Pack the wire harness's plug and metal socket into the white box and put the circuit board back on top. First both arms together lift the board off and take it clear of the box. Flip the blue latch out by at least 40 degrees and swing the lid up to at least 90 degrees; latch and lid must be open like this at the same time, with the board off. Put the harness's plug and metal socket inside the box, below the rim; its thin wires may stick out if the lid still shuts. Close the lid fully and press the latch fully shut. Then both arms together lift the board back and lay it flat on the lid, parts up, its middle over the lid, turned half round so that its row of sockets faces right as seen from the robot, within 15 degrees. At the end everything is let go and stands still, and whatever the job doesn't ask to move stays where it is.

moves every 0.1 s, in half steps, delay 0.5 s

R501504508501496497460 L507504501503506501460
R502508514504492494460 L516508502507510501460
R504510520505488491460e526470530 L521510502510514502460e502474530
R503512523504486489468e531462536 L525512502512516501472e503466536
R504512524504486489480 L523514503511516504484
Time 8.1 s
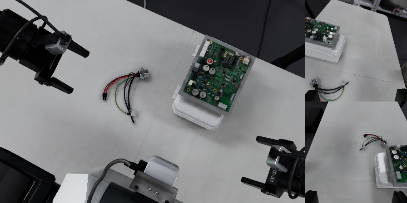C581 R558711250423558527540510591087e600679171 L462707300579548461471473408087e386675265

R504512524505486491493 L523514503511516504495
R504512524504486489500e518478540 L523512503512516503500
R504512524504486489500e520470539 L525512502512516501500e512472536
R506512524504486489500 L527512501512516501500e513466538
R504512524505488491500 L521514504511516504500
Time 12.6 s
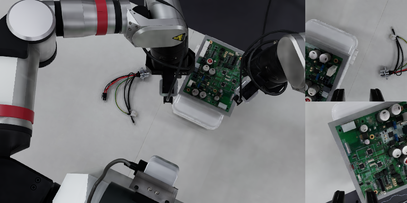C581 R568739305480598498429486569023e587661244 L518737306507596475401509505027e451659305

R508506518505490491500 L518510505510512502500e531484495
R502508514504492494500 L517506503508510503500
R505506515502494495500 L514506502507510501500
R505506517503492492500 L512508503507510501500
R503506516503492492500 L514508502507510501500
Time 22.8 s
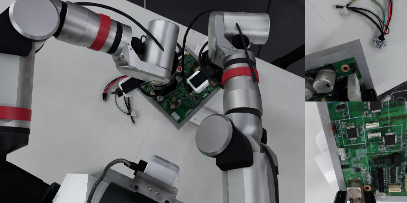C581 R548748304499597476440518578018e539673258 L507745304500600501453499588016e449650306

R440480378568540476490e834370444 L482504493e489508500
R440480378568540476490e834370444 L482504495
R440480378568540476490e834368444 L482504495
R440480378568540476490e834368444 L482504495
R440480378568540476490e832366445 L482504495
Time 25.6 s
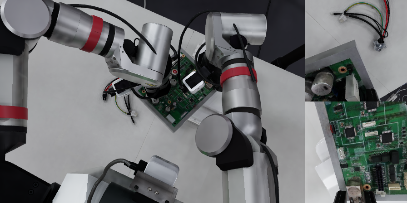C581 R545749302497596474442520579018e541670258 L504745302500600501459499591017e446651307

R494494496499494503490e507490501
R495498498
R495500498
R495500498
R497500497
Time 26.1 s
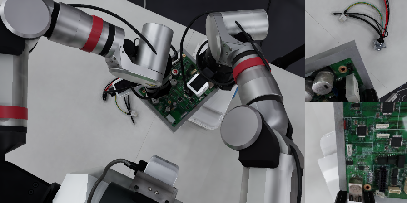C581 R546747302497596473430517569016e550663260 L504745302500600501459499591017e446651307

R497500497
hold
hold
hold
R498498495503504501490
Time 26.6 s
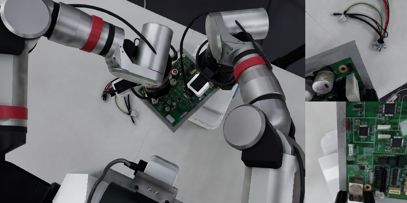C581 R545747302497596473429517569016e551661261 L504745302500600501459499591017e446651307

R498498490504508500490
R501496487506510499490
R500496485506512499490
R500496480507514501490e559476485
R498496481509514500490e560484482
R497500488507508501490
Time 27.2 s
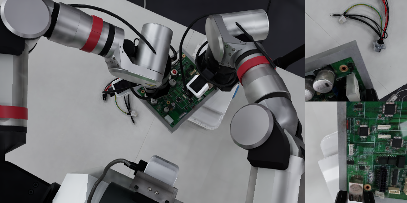C581 R545746301496597475431516571016e556658260 L504746302500600501459499591016e446651307

R495500489506508499490
R496498486506510499490
R499498487507510501490e537500484
R499498494504506500490e530516484
R497500493503506501490 L499500498
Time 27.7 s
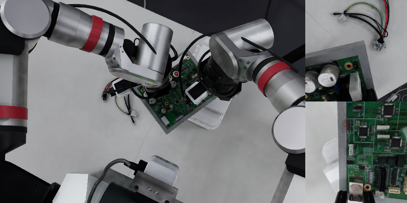C581 R545746297494598481440511579016e568651258 L504745302500600501459499591015e446651307

R496500491504508500490
R496500491505508502490 L499500498499500503490
R497498493504506500490e523508488
R500498496504506500490e520514487
R498500495503506501490
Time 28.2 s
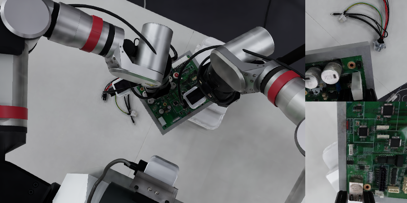C581 R544745294493599486446508584016e575650255 L504745302500600501459499591014e446651307

R498500495504506500490
R498500496504504500490
R499500498503504501490
R499500498503504501490e512510493
R498500496504504500490e513512490
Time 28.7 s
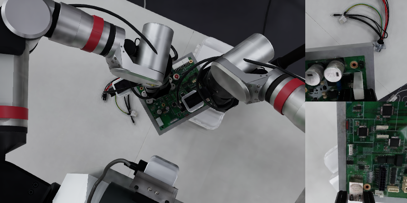C581 R544745292493599490451505587016e579650252 L504745302499600501459499591014e447651307

R498500495504506500490
hold
R497500499
R498500496502504499490
R498500496503506501490
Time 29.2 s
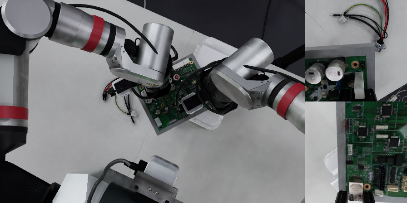C581 R543745290492599493454503589016e581650251 L504745302499600500459499591013e447651307

R498500496504504500490
R498500496504504500490
Re508510494
Re505512496
hold
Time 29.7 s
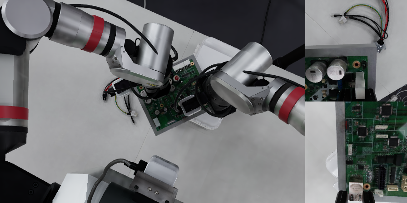C581 R543745289492600495457501590016e583650250 L504745302499600500459499591013e447651307

hold
hold
R493502494500504500490 L495500498500504500490
R488502488500508500490 L491500495500506500490
R483500481500508500490 L487500490500508500490
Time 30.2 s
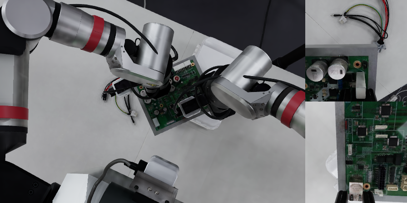C581 R543745289492600497458500591016e584651249 L504745302499600500459499591013e447651307

R482500479500508500490 L486498489499508498490
R482500479500508500490 L486498489499508498490
R485500480500508500490 L488500488500508500490
R485500480500508500490 L488500488500508500490
R480500480502508499490 L486500489500508500490
R480500480502506499490 L484500489500508500490
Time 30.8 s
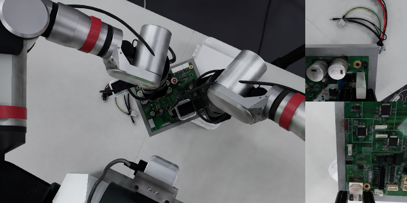C581 R539745285492600497464500593016e584650249 L501745301499600501464499593013e445650307

R481500482500506500490e501512497 L484500489498508501490
R481500482500506500490e501514497 L484500489498508501490
R478500479500506500490 L484500488499508498490
R479500481500506500490 L483500486499508498490
R480502480500506500490 L484500488500508500490
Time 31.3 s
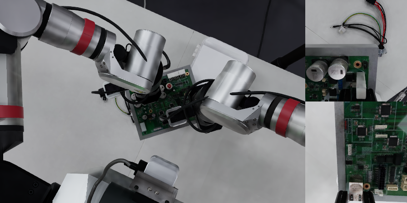C581 R535745280492600498472500596016e584650249 L498745298499600501471499596013e442649307

R480502480500506500490 L484502488500508500490e482510499
R479502481500506500490 L483502486498506501490e479510498
R479500481499506498490 L483500486498506501490
R479500483499506498490 L484500488500506500490
R479500483 L484500488500506500490
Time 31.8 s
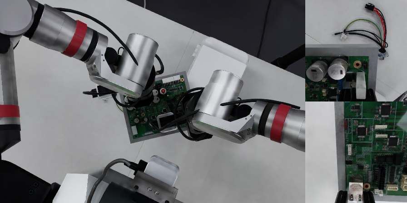C581 R529744275492600499478499598016e584651249 L494745296499600501478499598013e439649307

R479502483500504500490 L483502486499506498490
R479502483500504500490 L483502486499506498490
R479502481500504500490 L483502486498506501490
R480504480500506500490 L483502486498506501490
R479504481e493518503 L483504486500506500490
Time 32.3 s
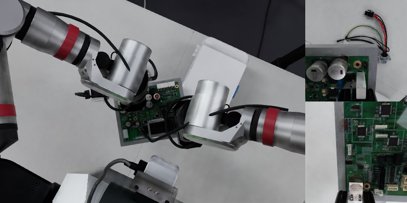C581 R524745270492600499484500599016e582652251 L489745293499600501484499599013e435649307

R480504480500504500490 L484506483e481514495
R480506478500504500490 L484506483498506501490e481516495
R480506480500504500490 L484506483
R480508480502504499490 L484506483500504500490
R480508480500504500490 L484508483500506500490
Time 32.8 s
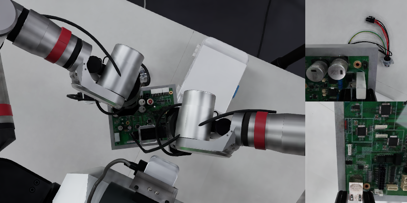C581 R518745265492600499489500599016e579654252 L485746290499600501489499599013e432649306

R480510480500504500490 L484510483
R481512482500504500490 L485510485497504499490
R481512482500504500490 L484512483497504499490
R483514481 L485514485500506500490
R483516481499504498490 L486514482
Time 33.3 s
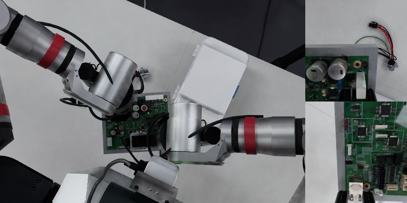C581 R513747260491600500494500600016e576657253 L481747287499600501494499600013e428651305

R483516481 L486516482498504501490e484524494
R485518480500504500490e489532496 L488516483e483526492
R487518481e494534492 L490518483499504498490
R487518480498504501490 L489518481
R487520481 L489520481
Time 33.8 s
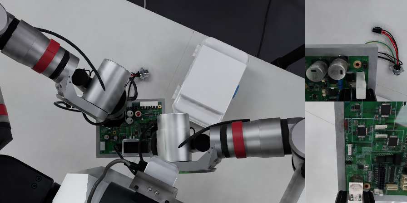C581 R508750256492600500498499600016e573662254 L477750284499600501498498600013e426654305

R490522483 L490520483498502501490
R492522482499502498490 L493520484
R492524482 L495522483500504500490
R492524482499502498490 L495524483e491530491
R494524481500504500490e496534486 L495524483e489532490
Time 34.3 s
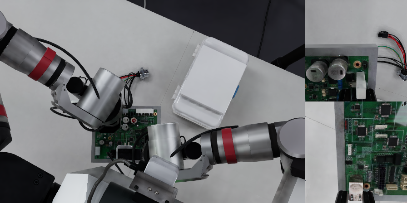C581 R504754251491600500501500600016e570668254 L475755280499600501501499600013e424658303

R494524481e497536484 L495522483497502499490
R493524484 L495522483
R493524484499504498490 L495522485500504500490
R492524482499506498490 L495524485500506500490
R493524484 L495524485
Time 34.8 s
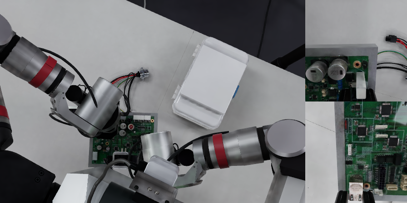C581 R502760247492600501503500600016e567674253 L473761276499600502503498600013e423664302

R495524485500504500490 L496522486498504501490e494526487
R493524484500506500490e497536479 L496522486498506501490e493528488
R493524484500506500490e496538476 L496524486498506501490
R493524484500508500490 L497524488500506500490
R493524484499508498490 L500524489500508500490
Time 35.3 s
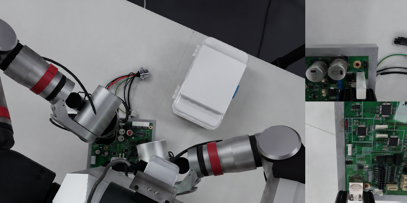C581 R500765243492600501506500600016e565681249 L472766273500600502507499600013e423669300

R491524484499508498490 L500524489498510501490
R492524486500510500490 L501524493498510501490
R492524486500512500490e496534471 L502524495500512500490e500522489
R491524484500512500490e494538467 L504524494500512500490e499524487
R489524485499514498490 L504524494498512501490
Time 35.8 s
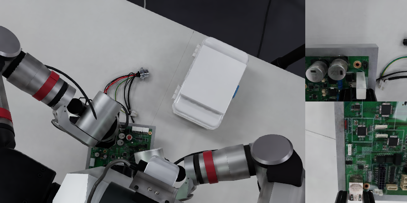C581 R497771239492600501513500599016e564688245 L471772271500600501512499599013e423674298

R491524489499514498490 L505524498498514501490
R491526489500514500490 L505524498500514500490
R491526491500512500490 L505526498500512500490
R493526490500510500490 L503526497498510501490
R494526492500508500490e494528466 L503524497498508501490e498522486
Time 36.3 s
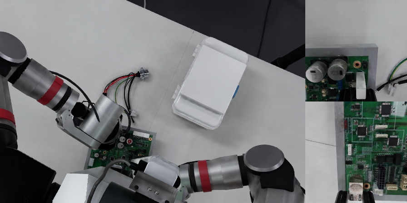C581 R495777236492600502523500597016e561694240 L473778271500600501523499597013e425679296

R495518493e497526469 L500518496e494520485
R498512495499504498490 L500514496500502500490
R500512500 L502512499
R499510498 L499510498
R499506498 L498506496
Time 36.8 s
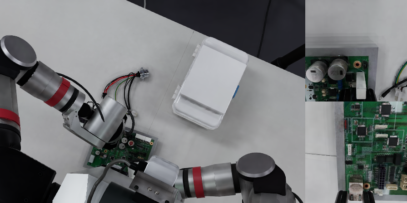C581 R493784234492600503533499594015e559699236 L474784271499600501534499594013e428682295

R499504498500502500514e502510486 L498504496500502500514
R499502498500502500509e502508486 L498502496500502500509
R499500498498502501507 L499502498498500501507
hold
hold
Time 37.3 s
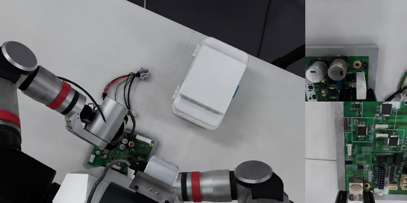C581 R492786234493600503535500594016e558702232 L474787271500600501534499594013e427684294

hold
R500500500 L500498500
R500498500
R500486500 L500486500
R500474500 L500474500
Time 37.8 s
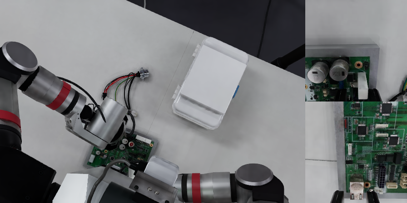C581 R492786233492600503535500594025e558703231 L474787270499600501535500594022e427684294

R501470502 L501470502e484490503
R501470502 L501470502e484490503
R501470502 L497472499
R501472502 L498474501
R501486502 L499484503
R500496500 L499494503
hold
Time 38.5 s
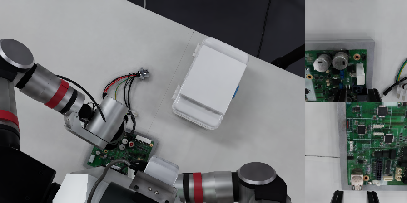C581 R492781233492600503536500593025e559702232 L474782270499600501535500594022e426682295

hold
hold
R504500500e504500498
R516500497492502501500e518500492
R531502497482506504500e538500481
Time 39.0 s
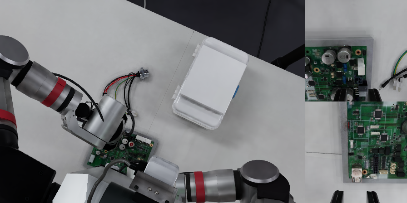C581 R492778233492600503536500593025e562701232 L474778270499600500535500594022e425681295

R542500497475510509500e554498469
R553498501472514515500e567494459
R562492507474516520500e576488449
R573484516478520525500e581482440
R583476525483522527500e582474433
R592468534492524527500e579466430
R597462542501524526500e574458430
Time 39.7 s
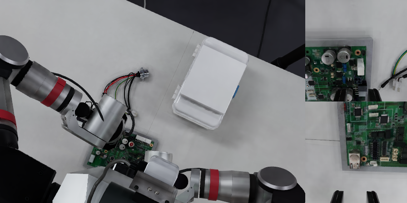C581 R501777233486598486539518590025e571700226 L474778270499600500535500594022e425680295

R601456545508522523500e565452434
R599452546514518518500e556448438
R596452543517516514500e546450445
R580454537517514510500e535456456
R563464529515510504500e525464467
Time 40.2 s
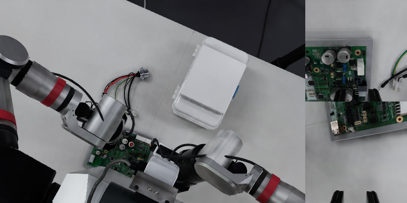C581 R523770240460589480547539579025e591693210 L474778270499600500535500594022e425680295

R536478517510504502500e513480481
R513492505e504492494
hold
hold
hold
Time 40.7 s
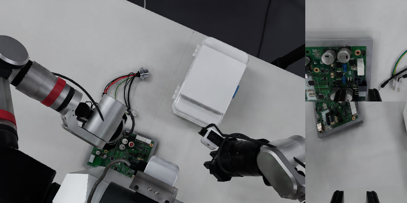C581 R546758250448585498553533578025e602682198 L474778270499600500535500594022e425680295

hold
R502500504e499502503
R508504514502500499500e498504505
R520508530505500498500e495508513
R530510548510500498500e493510518
R539512559510500498500e491512524
R545514568512500497500e488516532
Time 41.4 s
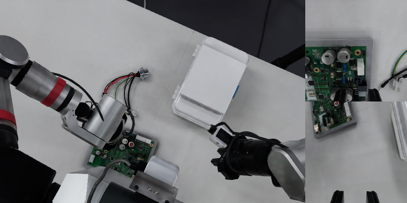C581 R547757251447585500553532578025e603680197 L474778270499600500535500594022e425680295

R550512574514498496500e485516535
R552512578514498496500e482516539
R553510580514500498500e480516544
R551508576515500500500e478514545
R547508571516500502500e476514545
